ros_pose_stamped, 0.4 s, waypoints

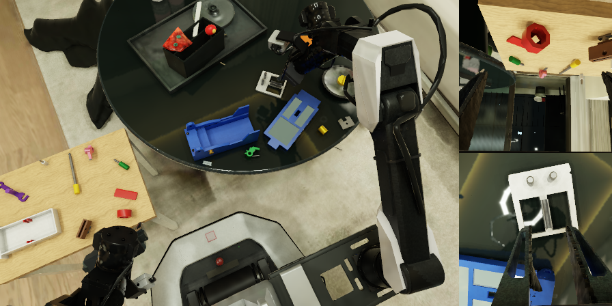R 538 -363 75, 37 27 -89, 60 -80 0, 27. L 290 182 88, 62 4 -78, -12 99 -5, 98. Camera 157 -33 742, 31 -13 -94, -39 -92 0
right_pose: {position: {x: 0.5381, y: -0.3632, z: 0.0750}, orientation: {x: -0.923, y: -0.305, z: -0.224, w: 0.075}}
right_gripper: {position: 0.0271}
left_pose: {position: {x: 0.2905, y: 0.1820, z: 0.0884}, orientation: {x: -0.064, y: 0.942, z: -0.003, w: 0.329}}
left_gripper: {position: 0.0984}

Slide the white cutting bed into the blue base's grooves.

right_pose: {position: {x: 0.5427, y: -0.3673, z: 0.0473}, orientation: {x: -0.884, y: -0.386, z: -0.248, w: 0.094}}
right_gripper: {position: 0.0266}
left_pose: {position: {x: 0.2903, y: 0.1819, z: 0.0882}, orientation: {x: -0.064, y: 0.943, z: -0.003, w: 0.328}}
left_gripper: {position: 0.0995}
